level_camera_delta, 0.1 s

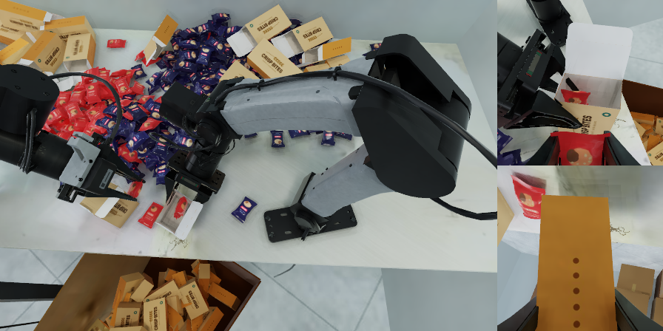R -132 506 161, -48 69 -54, 87 31 -38, 40. L -188 410 156, 74 66 -15, -30 12 -95, 29. Camera 599, 0 90 43, 100 0 0

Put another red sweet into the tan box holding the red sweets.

R500500500500500500498 L506489495500503495494
